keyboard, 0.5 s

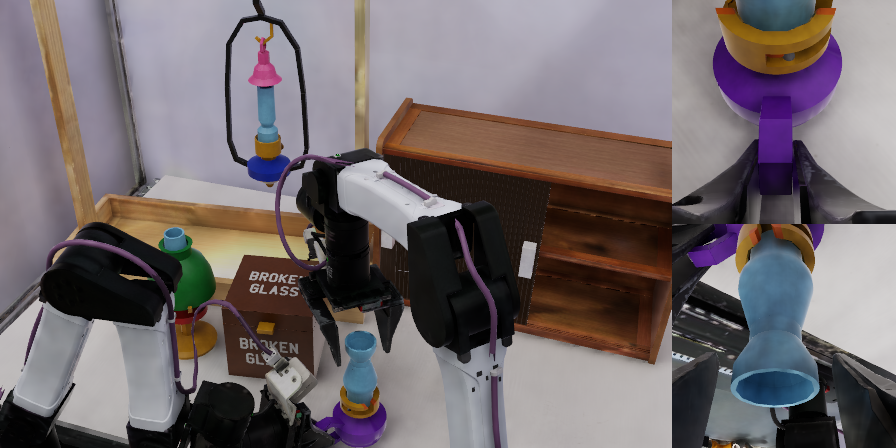R 30 722 783, 4 100 -5, 94 -2 33, 66. L -21 852 746, 82 22 53, 55 -2 -84, 15. Camera 884, 0 55 83, 100 0 0

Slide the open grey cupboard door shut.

R> d7 r26 s9 i7 e1 j4 x1 L> z21
